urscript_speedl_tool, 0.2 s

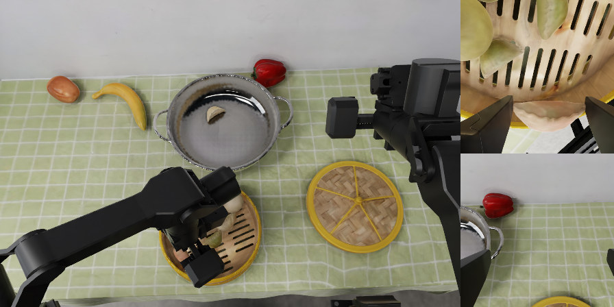R 241 517 334, -2 65 76, 100 0 2, 86. L -94 714 122, -5 99 -16, 57 -10 -82, 52. Camera 806, -1 91 42, 100 1 0

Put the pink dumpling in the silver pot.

speedl(in_tool([0.000, 0.000, 0.000, 0.00, 0.00, 0.00]), a=5) # right
rq_move(0) # right
speedl(in_tool([-0.001, 0.003, -0.119, 0.00, 0.00, 0.00]), a=5) # left
rq_move(110) # left
